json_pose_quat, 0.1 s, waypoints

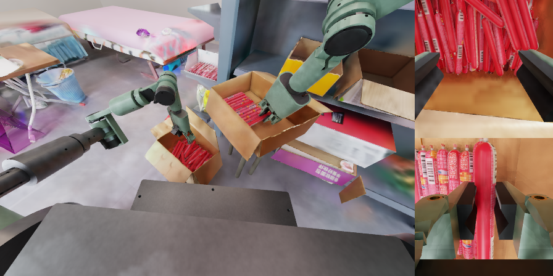R 521 -178 504, 44 1 -90, -75 -54 -37, 14. L 543 159 301, 5 -3 -100, 58 81 0, 61. Base. Head 5 52. Camera 108 5 876, 61 5 -79, 9 -100 0
{"right": {"position": [0.521, -0.178, 0.504], "rotation": [0.113, -0.856, 0.465, -0.194], "gripper": 0.014}, "left": {"position": [0.543, 0.159, 0.301], "rotation": [0.028, 0.304, 0.952, -0.007], "gripper": 0.061}, "base": [0.000, 0.000, 0.000], "head": [0.087, 0.906]}

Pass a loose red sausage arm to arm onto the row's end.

{"right": {"position": [0.523, -0.179, 0.495], "rotation": [0.111, -0.857, 0.464, -0.193], "gripper": 0.000}, "left": {"position": [0.571, 0.133, 0.238], "rotation": [0.047, 0.295, 0.954, -0.015], "gripper": 0.058}, "head": [0.085, 0.904]}
